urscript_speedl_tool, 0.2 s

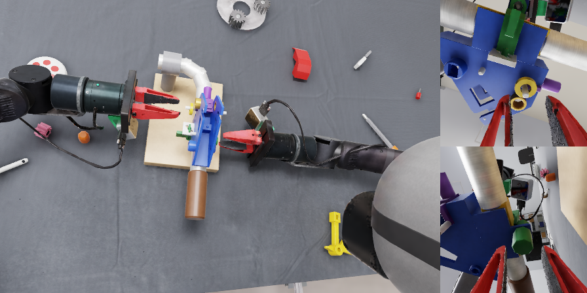R 164 610 231, -100 -7 -1, -6 97 -23, 26. L 42 542 266, 100 -3 -3, 4 30 95, 27. Camera 700, 22 92 33, 97 -24 0

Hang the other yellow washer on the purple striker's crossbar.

speedl(in_tool([0.000, 0.000, 0.000, 0.00, 0.00, 0.00]), a=5) # right
rq_move(182) # right
speedl(in_tool([-0.003, 0.000, -0.010, 0.00, 0.00, 0.00]), a=5) # left
rq_move(180) # left
